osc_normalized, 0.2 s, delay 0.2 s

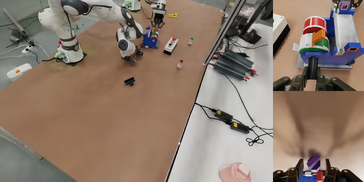R 428 -211 17, -2 72 -70, -100 -3 0, 50. L 459 73 89, 16 -55 -82, -95 -30 2, 20. Camera 859 -1163 863, -24 55 -80, 88 47 6

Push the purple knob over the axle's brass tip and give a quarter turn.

[0.000, 0.000, 0.000, 0.003, 0.002, 0.002, 0.83, 0.000, 0.000, 0.000, 0.000, 0.000, 0.000, 0.99]
